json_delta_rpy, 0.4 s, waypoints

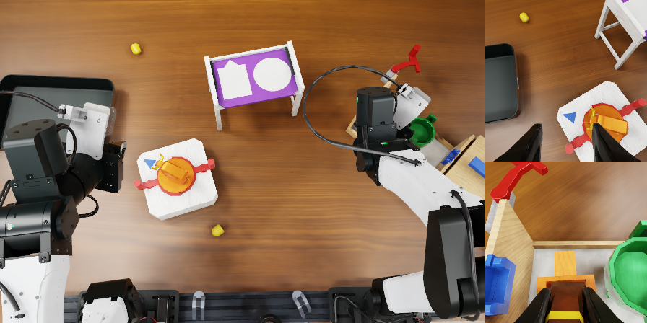R 384 -302 95, 58 -51 -63, -69 -72 -5, 25. L 268 240 249, 69 -18 -71, -25 -97 0, 36. Camera 29 22 903, 30 0 -95, -1 -100 0

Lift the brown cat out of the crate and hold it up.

{"right": {"position": {"x": -31.1, "y": -5.3, "z": 50.6}, "rotation": {"roll": -12.3, "pitch": 2.3, "yaw": 9.4}, "grip": 0.07}, "left": {"position": {"x": -2.7, "y": -31.9, "z": -5.8}, "rotation": {"roll": 2.5, "pitch": -8.4, "yaw": -9.9}, "grip": 0.38}}
